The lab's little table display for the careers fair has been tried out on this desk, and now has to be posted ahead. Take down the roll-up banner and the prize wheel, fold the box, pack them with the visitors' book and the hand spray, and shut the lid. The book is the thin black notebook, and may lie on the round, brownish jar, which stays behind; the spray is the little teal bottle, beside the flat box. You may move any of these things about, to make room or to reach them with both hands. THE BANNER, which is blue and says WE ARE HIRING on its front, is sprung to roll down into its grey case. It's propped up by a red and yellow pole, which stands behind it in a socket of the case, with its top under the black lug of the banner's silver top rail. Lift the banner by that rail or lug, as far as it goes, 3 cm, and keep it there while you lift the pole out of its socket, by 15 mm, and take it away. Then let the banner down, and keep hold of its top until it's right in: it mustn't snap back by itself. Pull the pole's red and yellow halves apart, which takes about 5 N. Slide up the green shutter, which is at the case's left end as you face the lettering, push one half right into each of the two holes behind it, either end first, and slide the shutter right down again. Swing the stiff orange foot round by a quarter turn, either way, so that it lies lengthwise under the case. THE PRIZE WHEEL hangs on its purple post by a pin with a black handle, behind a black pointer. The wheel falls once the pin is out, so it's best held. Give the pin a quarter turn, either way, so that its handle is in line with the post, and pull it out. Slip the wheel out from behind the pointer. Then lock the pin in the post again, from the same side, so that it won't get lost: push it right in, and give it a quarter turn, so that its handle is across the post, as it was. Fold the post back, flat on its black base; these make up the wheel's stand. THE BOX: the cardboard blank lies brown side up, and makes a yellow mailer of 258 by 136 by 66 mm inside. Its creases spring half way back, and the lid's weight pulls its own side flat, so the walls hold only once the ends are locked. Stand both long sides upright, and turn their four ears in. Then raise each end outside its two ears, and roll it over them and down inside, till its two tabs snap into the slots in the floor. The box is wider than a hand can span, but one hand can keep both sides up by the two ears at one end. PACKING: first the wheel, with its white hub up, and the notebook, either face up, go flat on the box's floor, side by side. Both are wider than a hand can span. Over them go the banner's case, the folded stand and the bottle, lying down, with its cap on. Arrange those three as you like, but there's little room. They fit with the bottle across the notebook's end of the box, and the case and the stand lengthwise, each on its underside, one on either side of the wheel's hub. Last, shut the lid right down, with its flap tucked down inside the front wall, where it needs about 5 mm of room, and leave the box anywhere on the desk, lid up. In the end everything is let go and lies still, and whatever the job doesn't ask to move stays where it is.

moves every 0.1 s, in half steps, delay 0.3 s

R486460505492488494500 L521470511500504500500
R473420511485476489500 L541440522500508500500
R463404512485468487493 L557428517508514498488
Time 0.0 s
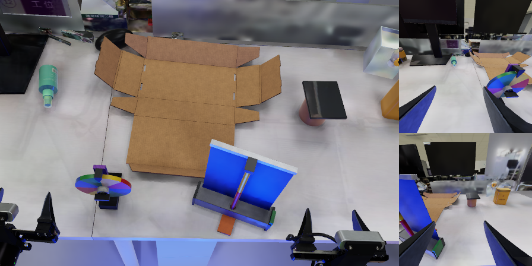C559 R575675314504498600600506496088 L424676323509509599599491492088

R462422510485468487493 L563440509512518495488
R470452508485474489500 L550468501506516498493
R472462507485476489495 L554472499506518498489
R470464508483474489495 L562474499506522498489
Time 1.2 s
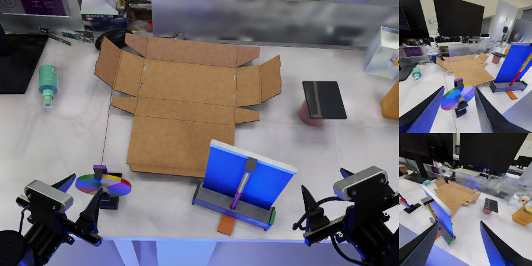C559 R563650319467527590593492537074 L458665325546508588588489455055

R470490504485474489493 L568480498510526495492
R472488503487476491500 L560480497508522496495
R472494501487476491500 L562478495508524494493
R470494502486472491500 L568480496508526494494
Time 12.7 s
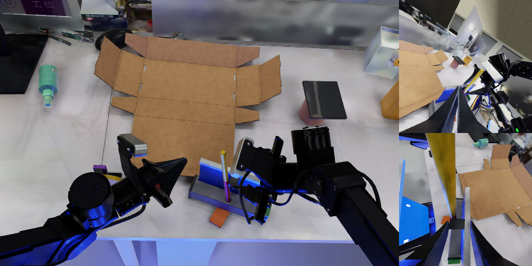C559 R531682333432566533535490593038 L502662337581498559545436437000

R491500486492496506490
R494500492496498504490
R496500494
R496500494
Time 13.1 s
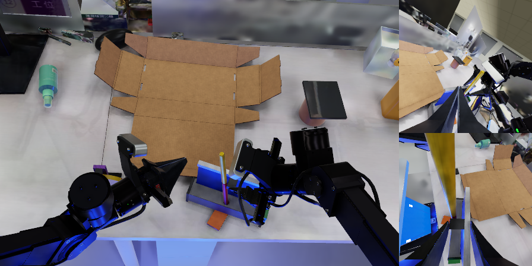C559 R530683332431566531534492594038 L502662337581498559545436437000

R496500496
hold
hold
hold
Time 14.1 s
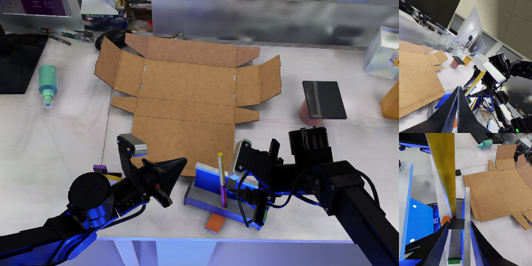C559 R529682331430565528533495594038 L502662337581498559545436437000

R506436508499504490490 L515512481528512509509
R508434508502502492490 L521518475539516512514
R510434507502502492490 L523514473543516512507
R512442505501502490490 L521512475543514510514
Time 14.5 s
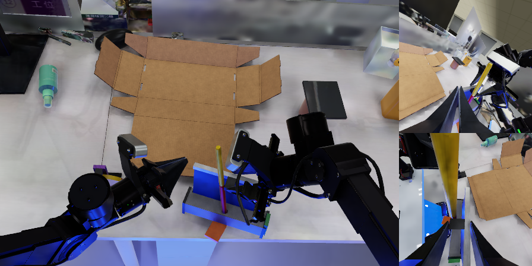C559 R528674327431570520533505594038 L502662337581497559544438436003

R514452501499502490490 L517510479536512508510
R514464501499504490490 L513508481530510506506
R514482501500504492490 L507504488518506505500
R514486503502504492490 L507504490514506503509
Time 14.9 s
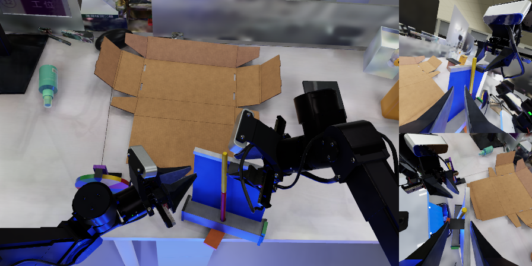C559 R527659329431570521533505594038 L507665332587490548540460418022

R514484505502504492490 L507508490514506505509
R514482505502504492490 L507508490514506505505
R514486505502504492490 L508506492512504503500
R514490505502504492490 L506506494510504503500
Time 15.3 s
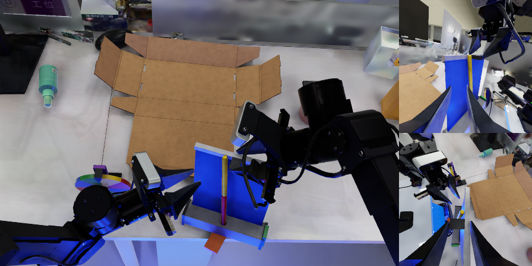C559 R527653328432570520533506594038 L509665329590486542537471412031

R514490505502504492490 L506506494510504503500
R514488505502504492490 L506506494510504503500
R514490505502504492490 L506506496508502504500
R514496505502504492490 L504504498
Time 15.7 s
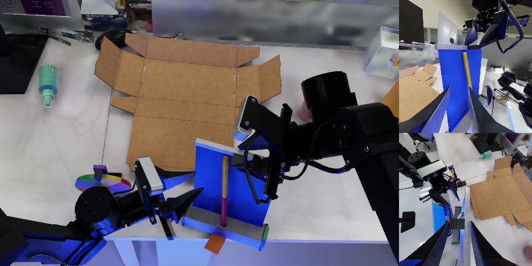C559 R527650328432570520533506594038 L510666328591485538534478409033

R514502505502504492490 L502502498
R514506505504504492490
R514506505504504492490
R514504505504504492490
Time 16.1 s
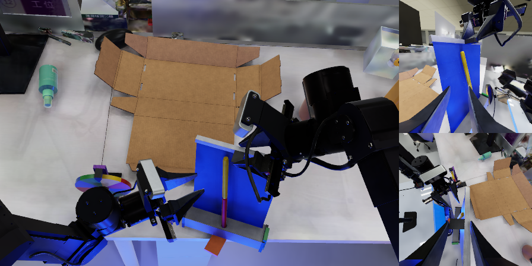C559 R527648328432570520533506594038 L510666327592485536534482408033

R514504505504502492490
R512502505504502494490
R508502506504502496490
R506500506
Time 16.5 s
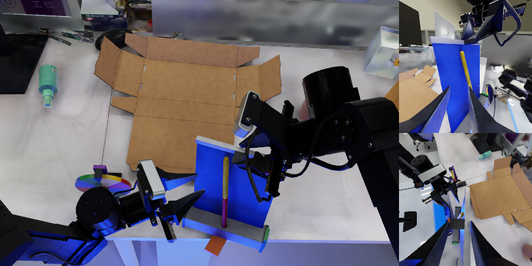C559 R528648328432571520534506594038 L510666327592485536534482407033

R504500506
R502500504
hold
hold
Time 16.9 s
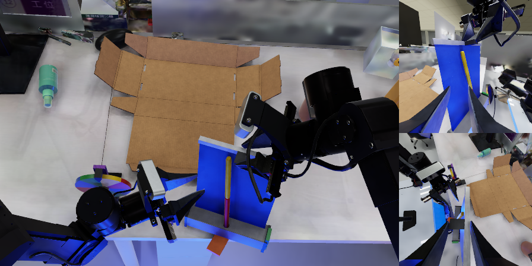C559 R529648328434572520535505594038 L511666327592485536533482407033

hold
hold
hold
hold
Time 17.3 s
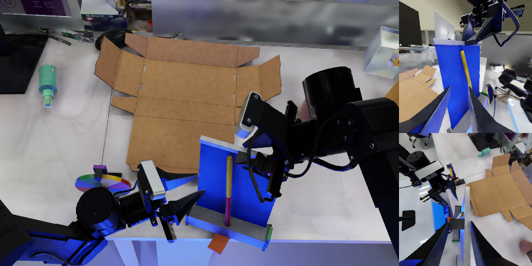C559 R529648328435573521535505594038 L511666327592485536533482407033

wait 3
L495500482496488502500
L488502467494476504500
R500498494502498500490 L488498463494466504500
R499496486506498502490 L488498471492462504500
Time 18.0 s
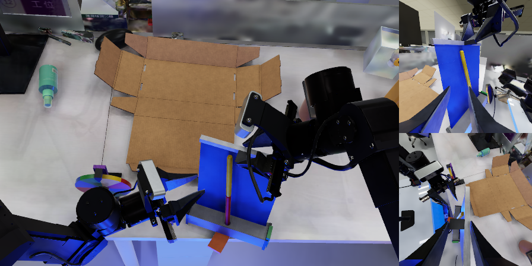C559 R529648329435573521535504594038 L511666326592486537534482408033

R503494478510498501490 L497498478492460506500
R503494474512500501490 L503498484490460507500
R503496472514500501490 L511496489490460509500
R505498472514500501490 L518492491490460507500
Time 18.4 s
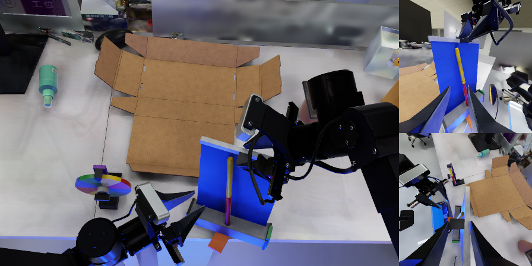C559 R530648327434572523535502594038 L510666318585490553550480416033

R505498476512500501490 L522494495492464506493
R503498482510500501490 L520496499492468506493
R501500486508500502490 L516498501494474506500
R500500494 L506498502496482502500
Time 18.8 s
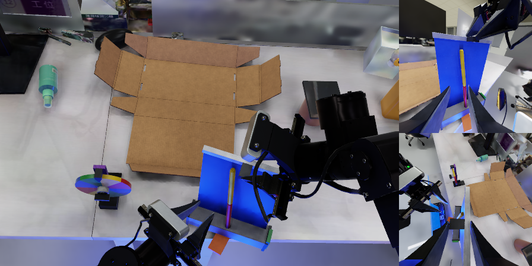C559 R531647321433569529534494594038 L513665314571497570568479430032

R500500498 L506500502496486502500
R498500498504500500490 L508498502496486500500
R498500496 L512496497496486500500
R500498498 L510496497496486502500
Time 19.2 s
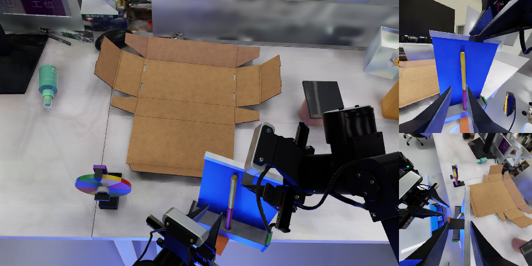C559 R531647319433567532534490594038 L516665313561501579578481440027

R500500498504500502490 L510496499496486502500
L506498502496488500500
L502500502498492500500
R498498504
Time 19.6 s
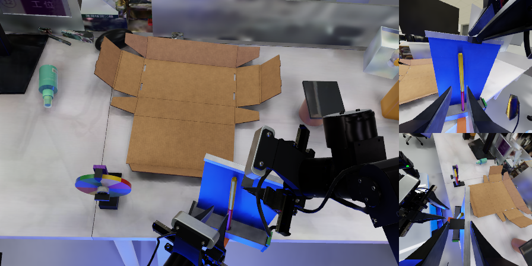C559 R531647318433566532534489593038 L518664312556503583582481445027

R498498504
R498498502
R498498502
hold
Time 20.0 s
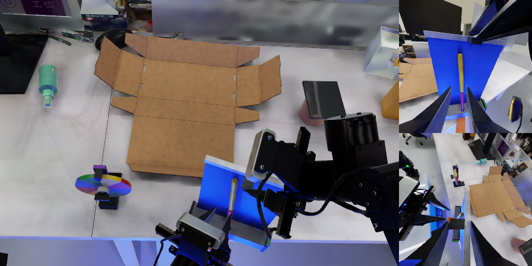C559 R531647317432566533534488593038 L519664312552504585584482449027

hold
hold
L511500517500498500495
L522500537500498498495
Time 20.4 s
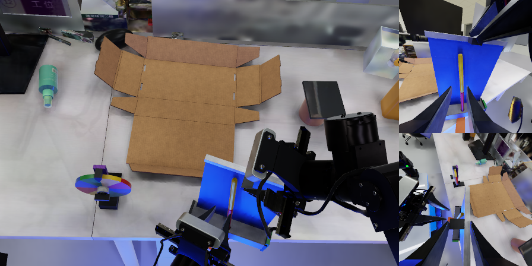C559 R531647317432566533534488593038 L519664312552504586585481450027

L527502549
L526502547502500500500
L520500529
L511498511
L504496502
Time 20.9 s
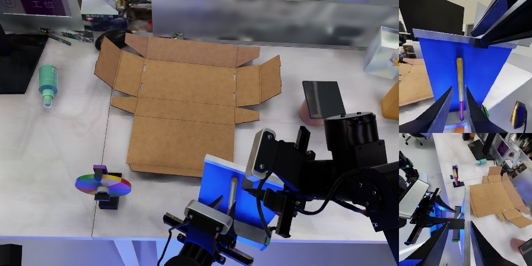C559 R531647318432566533534488593038 L522664319550504587586481452023

L502498502500502500477
L502498502500500500477
L502498500500500500490
L500498500500500500491
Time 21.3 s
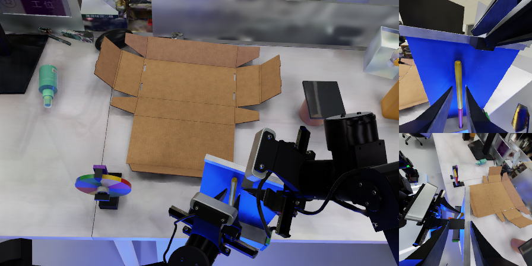C559 R531647318432566533534487593038 L524665321550504587585480452017

L500498500500500498491
L500498500500500498491
L498496496504500498491
L495494490508500498491
L493488486512500495491
L493484486512498495491
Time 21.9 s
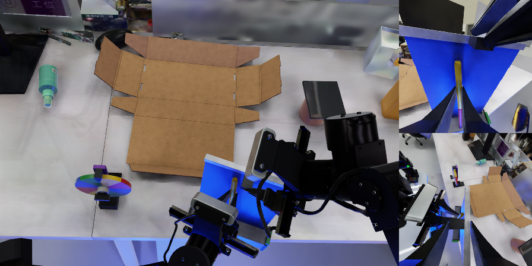C559 R531647318432566533534488593038 L524665322550504587585481452010

L493478490510498495491
L494476494506498498491
L494472498
L494470498
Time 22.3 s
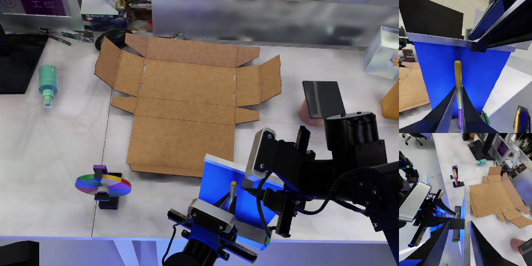C559 R531647318432565533534487593038 L524663320550498587585481451010

L496480500
L498490498
hold
L500496498
